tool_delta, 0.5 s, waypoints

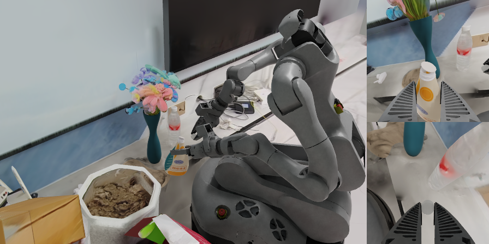R 59 1109 1503, -50 86 9, -30 -27 92, 30. L -20 1014 1263, -69 51 52, 69 23 69, 60. Camera 1180, 0 56 83, 100 0 0

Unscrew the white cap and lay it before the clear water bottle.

R496500529500501501470 L493488494506500483460
